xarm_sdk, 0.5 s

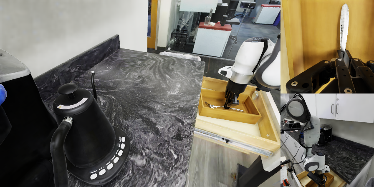R 370 -146 -124, -6 -1 -100, -31 95 0, 8. Camera 480 534 391, 41 -66 -63, -85 -53 -1
arm.set_servo_cartesian([369.9, -146.2, -124.0, 179.8, -3.3, -161.8])
arm.set_gripper_position(81)

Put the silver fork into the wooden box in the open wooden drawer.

arm.set_servo_cartesian([369.0, -145.6, -123.2, 179.7, -3.5, -161.7])
arm.set_gripper_position(308)
